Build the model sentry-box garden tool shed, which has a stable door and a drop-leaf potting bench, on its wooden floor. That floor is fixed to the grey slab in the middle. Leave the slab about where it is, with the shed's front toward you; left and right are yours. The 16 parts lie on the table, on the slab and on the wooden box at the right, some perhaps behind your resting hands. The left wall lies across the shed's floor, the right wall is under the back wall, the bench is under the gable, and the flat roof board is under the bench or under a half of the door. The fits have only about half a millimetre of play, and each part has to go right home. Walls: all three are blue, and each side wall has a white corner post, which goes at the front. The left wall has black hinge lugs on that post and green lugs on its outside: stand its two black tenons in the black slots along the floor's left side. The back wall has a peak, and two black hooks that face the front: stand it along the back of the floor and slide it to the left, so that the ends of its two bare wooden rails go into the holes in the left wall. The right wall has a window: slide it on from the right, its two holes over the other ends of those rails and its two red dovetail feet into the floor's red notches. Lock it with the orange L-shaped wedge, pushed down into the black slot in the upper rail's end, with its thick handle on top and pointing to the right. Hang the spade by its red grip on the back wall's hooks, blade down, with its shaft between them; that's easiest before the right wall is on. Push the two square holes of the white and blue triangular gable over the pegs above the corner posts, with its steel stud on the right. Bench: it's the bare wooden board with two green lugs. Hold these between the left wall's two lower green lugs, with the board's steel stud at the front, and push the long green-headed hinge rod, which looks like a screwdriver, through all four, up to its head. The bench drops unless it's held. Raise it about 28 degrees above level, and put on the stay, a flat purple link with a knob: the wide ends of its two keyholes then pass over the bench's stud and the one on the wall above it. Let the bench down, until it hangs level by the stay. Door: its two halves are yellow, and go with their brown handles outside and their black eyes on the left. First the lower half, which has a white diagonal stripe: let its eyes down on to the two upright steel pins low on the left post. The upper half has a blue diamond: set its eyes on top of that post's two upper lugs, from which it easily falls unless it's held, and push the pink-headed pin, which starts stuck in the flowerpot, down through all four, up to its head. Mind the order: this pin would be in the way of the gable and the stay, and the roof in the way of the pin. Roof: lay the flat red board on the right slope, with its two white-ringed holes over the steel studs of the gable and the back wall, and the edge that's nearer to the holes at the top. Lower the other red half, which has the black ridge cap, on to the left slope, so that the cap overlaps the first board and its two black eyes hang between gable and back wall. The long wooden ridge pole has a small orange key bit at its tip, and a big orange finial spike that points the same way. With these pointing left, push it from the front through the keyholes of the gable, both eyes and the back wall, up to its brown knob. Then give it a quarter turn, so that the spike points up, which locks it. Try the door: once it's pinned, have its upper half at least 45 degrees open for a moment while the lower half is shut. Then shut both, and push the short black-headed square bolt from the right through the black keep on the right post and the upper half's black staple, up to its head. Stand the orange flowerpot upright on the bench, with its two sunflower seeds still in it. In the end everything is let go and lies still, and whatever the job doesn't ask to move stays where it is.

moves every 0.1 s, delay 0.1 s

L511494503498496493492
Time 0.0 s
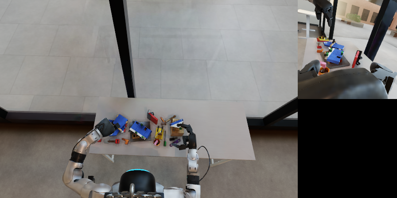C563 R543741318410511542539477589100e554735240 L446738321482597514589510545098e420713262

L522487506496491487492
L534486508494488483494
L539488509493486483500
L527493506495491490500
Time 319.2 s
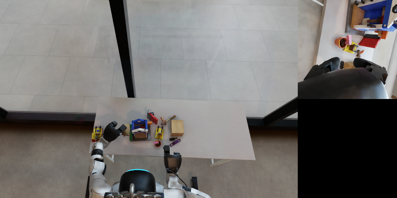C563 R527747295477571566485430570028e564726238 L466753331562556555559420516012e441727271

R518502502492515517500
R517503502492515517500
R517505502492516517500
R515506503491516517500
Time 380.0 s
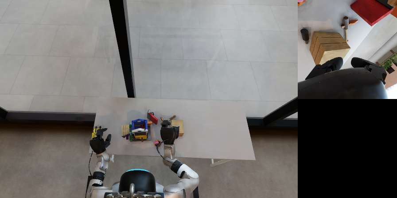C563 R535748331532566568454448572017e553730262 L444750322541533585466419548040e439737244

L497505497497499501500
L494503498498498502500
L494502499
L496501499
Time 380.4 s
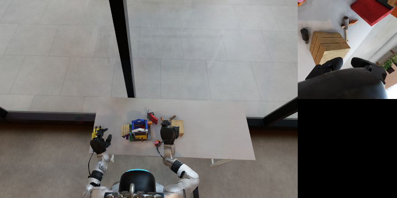C563 R535748331532566568454448572017e553730262 L444751322541535584465420549040e435735245

L498500500
hold
hold
hold
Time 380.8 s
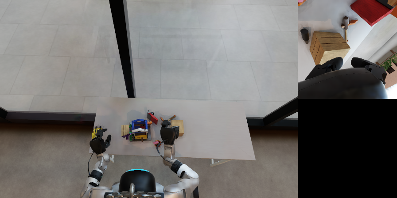C563 R535748331532566568454448572017e553730262 L443751321540535585465421550040e434734245

hold
L491495494501493496500
L483490489501486491500
L476487487501481487500
L475488489501480487500
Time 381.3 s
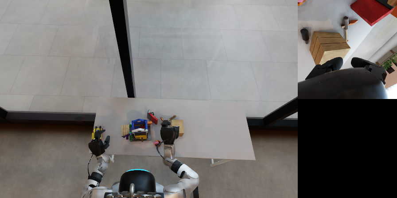C563 R535748331532566568454448572017e553730262 L440750319534533588456423546040e434735242

L475492489500480487500
L475495489499480486500
L476498489498481485500
L477501489498481485500
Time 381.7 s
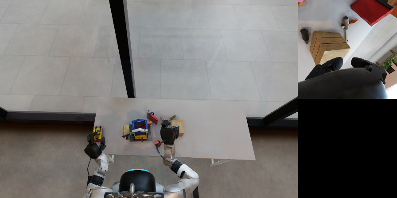C563 R535748331532566568454448572017e553730262 L432747316518529594434432533040e437736239

L479504490497482485500
L481507490496483484500
L484510491495484484500
L486512492495484483500
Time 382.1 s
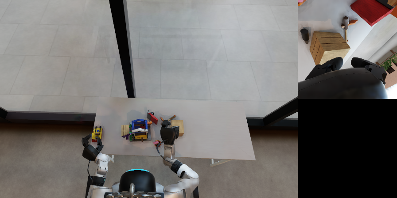C563 R535748331532566568454448572017e553730262 L426749313503530595417447519040e441738238

L490514495495485483500
L492516497494486482500
L496518500493487481500
L498522501492488481500
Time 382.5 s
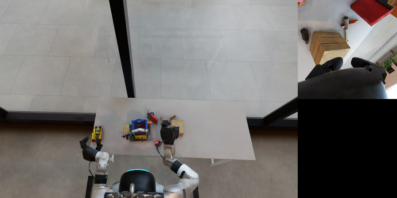C563 R535748331532566568454448572017e553730262 L423753312493535593406467506040e446739241

L501524504492490481500
L503523506493492483500
L504520506494494486500
L504517506495497490500
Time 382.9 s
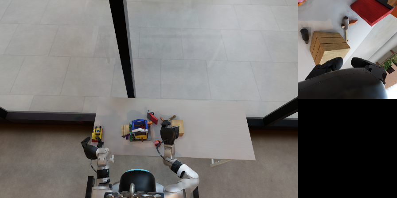C563 R535748331532566568454448572017e553730262 L423759314491543590401488496040e450740247

L504513506496498494500
L504511506497499495500e508499510
L504509506498500496500
L503508506498500497500
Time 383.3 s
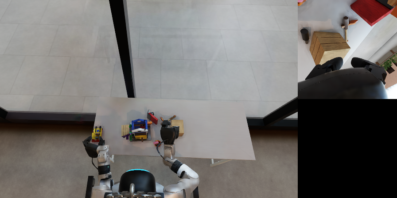C563 R535748331532566568454448572017e553730262 L424762316492547588400496492040e452740252

L503507507
L504506506498500498500
L504505504
L504503502
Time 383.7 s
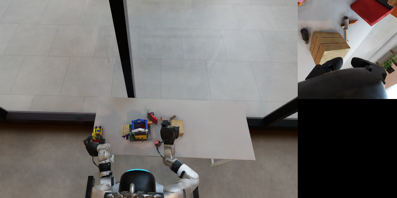C563 R535748331532566568454448572017e553730262 L424764318492549587400499491040e453739254

L504502501
L504501501
L504501501
L504501502
L504500502
L502500501
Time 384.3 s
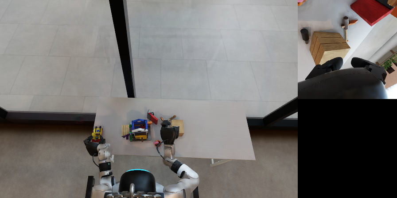C563 R535748331532566568454448572017e553730262 L424765318492550586400499491040e453739254

hold
hold
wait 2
L500503505
L500505508
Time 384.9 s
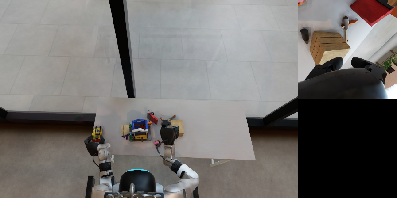C563 R535748331532566568454448572017e553730262 L425765318492550586400499492040e453739255

L499506508
L498506506
L497505506
L497505507500500501500
